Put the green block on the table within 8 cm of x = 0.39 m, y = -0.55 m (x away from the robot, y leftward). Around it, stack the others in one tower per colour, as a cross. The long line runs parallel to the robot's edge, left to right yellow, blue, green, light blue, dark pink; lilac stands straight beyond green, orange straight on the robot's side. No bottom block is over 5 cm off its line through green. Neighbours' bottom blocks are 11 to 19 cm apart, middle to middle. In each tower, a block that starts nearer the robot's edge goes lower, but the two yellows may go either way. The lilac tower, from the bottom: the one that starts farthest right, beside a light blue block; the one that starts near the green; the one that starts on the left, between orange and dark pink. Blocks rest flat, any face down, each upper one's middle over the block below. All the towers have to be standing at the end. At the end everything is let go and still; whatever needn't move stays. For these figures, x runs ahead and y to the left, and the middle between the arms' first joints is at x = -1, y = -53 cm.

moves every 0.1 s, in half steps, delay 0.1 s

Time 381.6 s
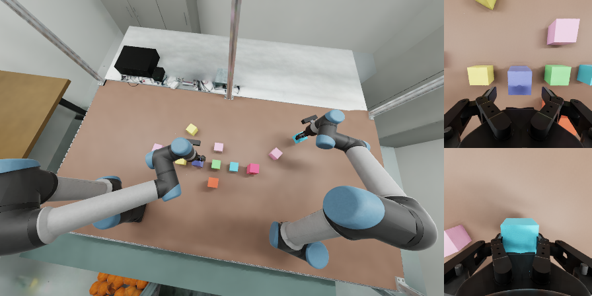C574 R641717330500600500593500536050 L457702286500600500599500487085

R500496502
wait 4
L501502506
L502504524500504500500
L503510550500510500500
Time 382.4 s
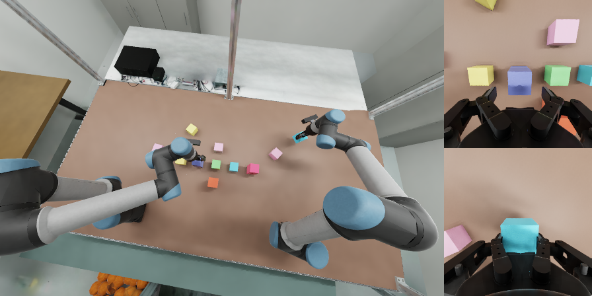C574 R641717330500600500593500536050 L457702287500600500599500486085

L502518577500518500500
L496526600500522500500
L491532618500526500500
L483536631500528500500
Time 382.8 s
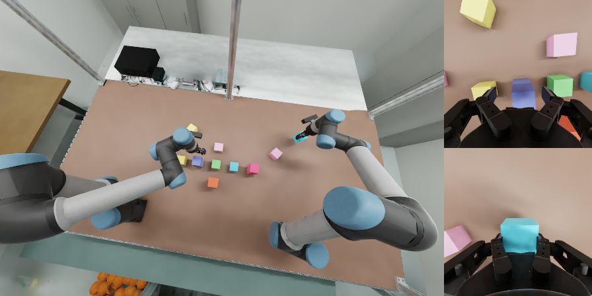C574 R641717330500600500593500536050 L457705304500600500596500474085

L475542639500530500500
L463548643500530500500
L456552640500530500500
L451552631498528502500
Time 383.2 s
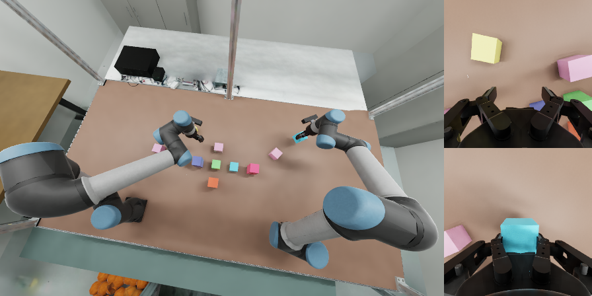C574 R641717330500600500593500536050 L451712330501600500590500456085

L450548617498526502500
L453544598500520500500
L460536572500516500500
L473526543500510500500
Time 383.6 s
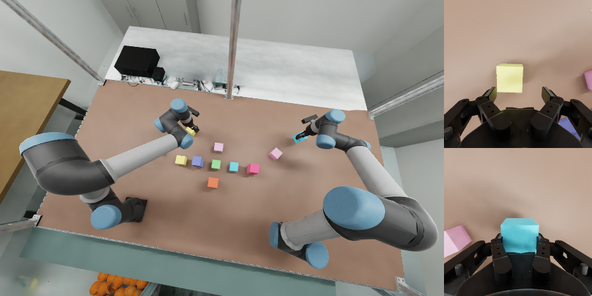C574 R641717330500600500593500536050 L442719349500600500583500444085

L489514518
L497508505
L500506500
L500506498
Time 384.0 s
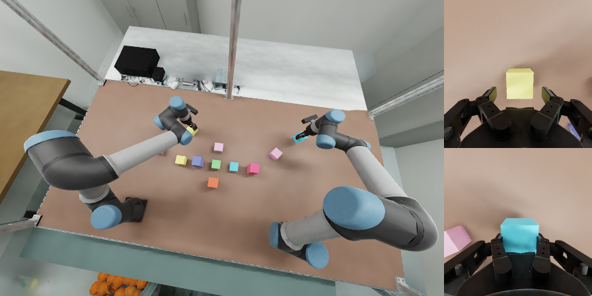C574 R641717330500600500593500536050 L441721351500600500581500442085

L502506498
L502506498
L502504500
hold
hold
